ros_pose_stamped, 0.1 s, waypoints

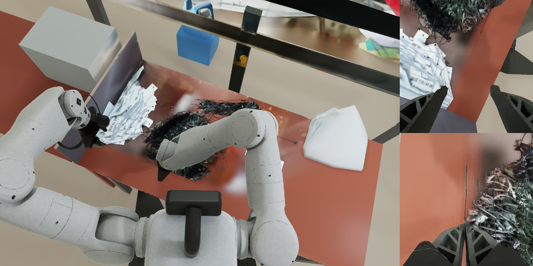R 288 134 47, 8 23 -97, 95 -31 0, 0. L 350 337 222, 1 -17 -98, -100 -8 0, 60. Camera -26 -8 1203, 38 -1 -93, 2 -100 2
right_pose: {position: {x: 0.2875, y: 0.1339, z: 0.0466}, orientation: {x: -0.804, y: -0.582, z: -0.102, w: 0.071}}
right_gripper: {position: 0.0005}
left_pose: {position: {x: 0.3495, y: 0.3368, z: 0.2223}, orientation: {x: 0.732, y: -0.676, z: 0.063, w: 0.061}}
left_gripper: {position: 0.0603}

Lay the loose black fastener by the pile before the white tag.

right_pose: {position: {x: 0.3018, y: 0.1055, z: 0.0560}, orientation: {x: -0.803, y: -0.583, z: -0.099, w: 0.073}}
right_gripper: {position: 0.0000}
left_pose: {position: {x: 0.3493, y: 0.3368, z: 0.2225}, orientation: {x: 0.732, y: -0.675, z: 0.063, w: 0.061}}
left_gripper: {position: 0.0605}
